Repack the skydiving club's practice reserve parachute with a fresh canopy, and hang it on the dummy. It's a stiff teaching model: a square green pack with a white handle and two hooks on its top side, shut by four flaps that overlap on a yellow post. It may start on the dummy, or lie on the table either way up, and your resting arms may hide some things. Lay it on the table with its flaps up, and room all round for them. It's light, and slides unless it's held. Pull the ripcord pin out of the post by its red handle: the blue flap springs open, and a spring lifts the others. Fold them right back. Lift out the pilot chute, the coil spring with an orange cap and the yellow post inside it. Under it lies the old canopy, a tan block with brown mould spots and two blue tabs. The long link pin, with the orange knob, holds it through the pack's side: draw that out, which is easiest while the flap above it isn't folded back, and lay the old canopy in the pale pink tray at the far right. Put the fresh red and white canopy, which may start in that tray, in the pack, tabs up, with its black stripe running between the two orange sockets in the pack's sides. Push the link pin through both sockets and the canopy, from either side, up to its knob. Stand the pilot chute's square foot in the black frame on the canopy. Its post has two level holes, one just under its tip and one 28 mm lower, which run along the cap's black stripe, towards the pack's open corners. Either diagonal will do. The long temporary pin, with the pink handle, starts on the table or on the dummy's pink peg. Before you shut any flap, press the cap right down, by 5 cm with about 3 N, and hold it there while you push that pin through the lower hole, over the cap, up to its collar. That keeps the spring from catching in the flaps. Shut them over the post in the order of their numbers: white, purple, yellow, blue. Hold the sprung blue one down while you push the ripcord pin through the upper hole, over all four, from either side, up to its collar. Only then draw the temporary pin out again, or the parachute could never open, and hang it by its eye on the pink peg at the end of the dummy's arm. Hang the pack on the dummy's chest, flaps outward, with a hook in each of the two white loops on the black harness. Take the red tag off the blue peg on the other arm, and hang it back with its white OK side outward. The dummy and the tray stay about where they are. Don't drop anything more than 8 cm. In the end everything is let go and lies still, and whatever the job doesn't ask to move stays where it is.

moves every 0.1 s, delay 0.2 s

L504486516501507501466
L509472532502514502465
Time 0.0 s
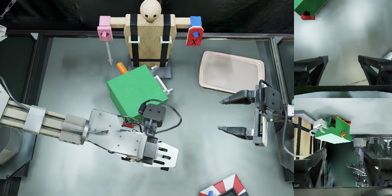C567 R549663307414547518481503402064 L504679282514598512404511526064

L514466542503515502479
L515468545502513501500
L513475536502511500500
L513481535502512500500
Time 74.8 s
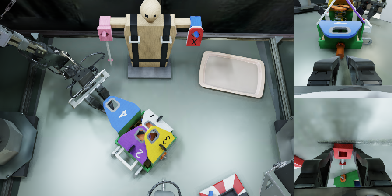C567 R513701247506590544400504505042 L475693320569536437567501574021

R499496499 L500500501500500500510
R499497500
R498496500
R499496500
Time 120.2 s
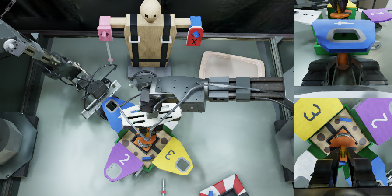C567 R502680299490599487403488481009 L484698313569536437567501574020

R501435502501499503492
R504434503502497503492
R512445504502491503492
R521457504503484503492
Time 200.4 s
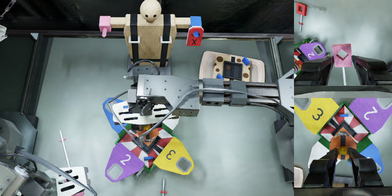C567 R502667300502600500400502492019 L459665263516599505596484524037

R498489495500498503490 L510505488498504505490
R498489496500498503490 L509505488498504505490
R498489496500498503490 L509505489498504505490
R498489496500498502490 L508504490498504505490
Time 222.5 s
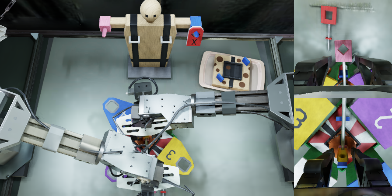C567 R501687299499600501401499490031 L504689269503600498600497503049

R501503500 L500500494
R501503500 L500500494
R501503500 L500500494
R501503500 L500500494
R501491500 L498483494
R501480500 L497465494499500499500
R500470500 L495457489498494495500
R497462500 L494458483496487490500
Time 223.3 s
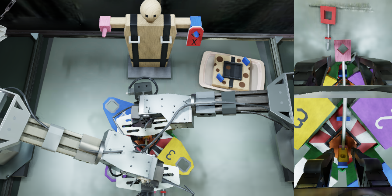C567 R501686299500600501400500490031 L503687270502600499600498503051

R496456500 L491469477496485488500
R496452500500500503500 L488479474496484488500
R503453501502499504500 L487487475496484489500
R509454502504497506500 L488489477496484489500
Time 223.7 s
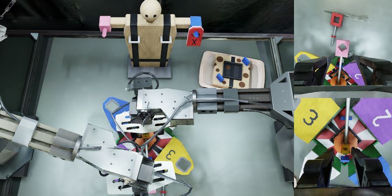C567 R502679299503600500401503490031 L501674266513599497597488520051

R519460502507494508500 L488491479495484489500
R530469502509493508500 L488492480495483488500
R534477502511492508500 L488492482496483488500
R534482503511492508500 L487493483497484488500
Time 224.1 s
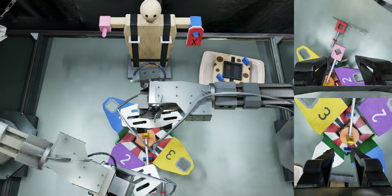C567 R507667299499600506401499486031 L497669260527596497587477544051

R531486504512492508500 L487495484497485489500
R530488504512492508500 L488496486496484489500
R528489504512492508500 L488498489496484489500
R527490505511492508500 L488499491497484488500
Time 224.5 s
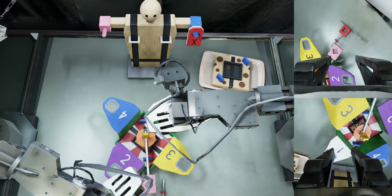C567 R519663300490598519403494476031 L493666256541591501569468564051

R524494505511493507500 L488500493497485488500
R521497505511493507500 L488501494498485489500
R517499504512492507500 L488501495498485489500
R516500504512492507500 L488502495498485489500
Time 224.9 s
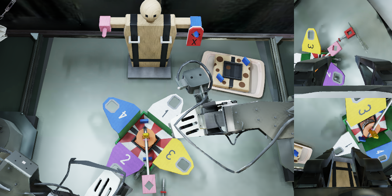C567 R529661302480593530406491466031 L489664255554584508546463581051

R514501505512492507500 L488502496498485489500
R514502505512492507500 L487502497498484489500
R513503505512492507500 L487502497499484490500
R513503505512492507500 L487503498499484490500
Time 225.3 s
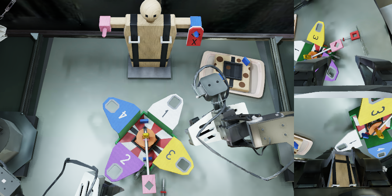C567 R535662303470586540411489456031 L486664255563576517520463591051

R513504504512492507500 L487505499499484490500
R512504504512492507500 L487508500500484490500
R509506504512492506500 L487510502500484490500
R507508504512492506500 L487511505500484491500
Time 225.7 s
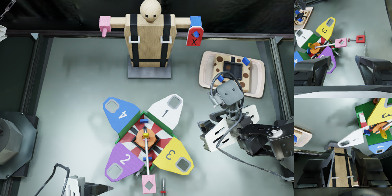C567 R540663304459577549416489447031 L482662255568568528493468594051

R504510504512492506500 L487511507500484491500
R502511504512491506500 L487512508500484491500
R500513504513491506500 L486513510500484490500
R499515504513491505500 L486514511500484490500
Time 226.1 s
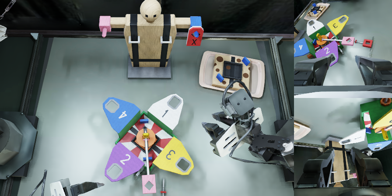C567 R542666306449566554422490438031 L478664257568561541467476591051

R497517503513491505500 L486515513500483491500
R495519504513492505500 L486516514500483491500
R493522504513491504500 L486517515500483491500
R492524506514492504500 L486519516500483491500
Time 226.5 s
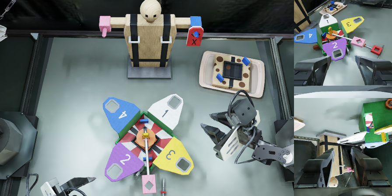C567 R542671307438554557429493430031 L474666262565554554443487581051

R492523507511494503500 L487525514501486493500
R493520509507496501500 L489529512502490495500
R494516509504498501500 L491528509502493497500
R497513510503500500500 L494525505503497500500
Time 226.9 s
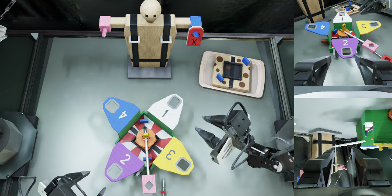C567 R538679307430544557436498423031 L471672267559549565426499568051

R498511509 L496522503503500501500
R499509509 L497520502503501502500
R499507508 L497517502503501502500
R499506507 L497515501503501501500
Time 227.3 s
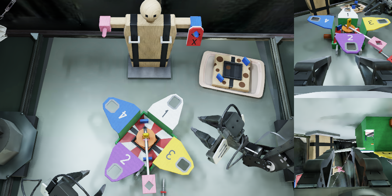C567 R537683309429542556438500422031 L469678269556547568423501564051

R498505507 L497514501503501501500
R498505507 L497514502504501502500
R497504507 L497514502504502502500
R497501506 L498511502503502501500
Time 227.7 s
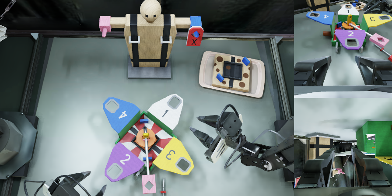C567 R536685310429543556438500422031 L469682269556547568423501563051

R498500506 L498508502503502501500
R498499505 L497506502503501502500
R499499505 L497505502503501502500
R499499505 L497505502503501501500
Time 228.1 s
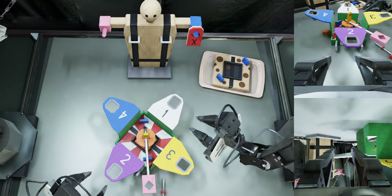C567 R536687310429543556438501422031 L469683269557547568423501564051

R499499505 L497505502503501501500
R499499505 L496505502503501502500
R499499505 L497505502503502502500
R499499505 L496506502503501502500
R499499505 L497505502503501501500
R499499505 L497505502503501501500
R499499505 L497505501503501501500
R499499505 L497505502504501502500
R499499505 L497505502504501502500
R499499505 L497505502503501501500
R499499505 L497505501503502501500
R499499505 L497504501503502501500
R499499505 L497504502503501502500
R499499505 L497505502503501502500
R499499505 L497505502503501501500
R499499505 L497504501503501501500
R499499505 L498504501503501502500
R499499505 L498504501503501502500
R499499505 L497505501503501501500
R499499504 L497504501503501501500
R499499503 L497505501503501501500
R499499503 L498504502503501501500
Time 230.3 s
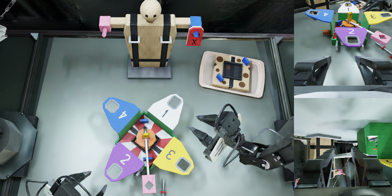C567 R536686311429542557438501422031 L469684269556547568423501564051

R499499503500501501469 L498504501503501501500
R499499503500501501469 L498504501503501501500
R499499502500501501483 L497505501503501502500
R499499502 L498504501503501501500
R499499503 L498504501503501501500
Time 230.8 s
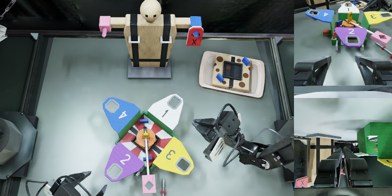C567 R536686311429542557438501422000 L469684269556547568423501563051

R499500503 L497505501503501501500
R490500510 L498504501503502501500
R481501518 L498504501503502501500
R475501524 L498504501503501501500
R473501525 L497505501502501502500
R473499523501501500500 L497505501503501502500
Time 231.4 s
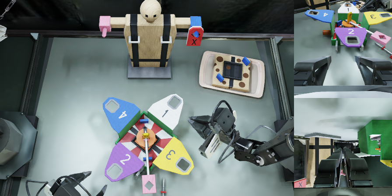C567 R532686314429542557437500422000 L469684269557547568423501564051

R473496522 L497505502503501501500
R482484514 L497504501503501501500
R490473506 L498504501503501501500
R490464496 L497504501503501501500
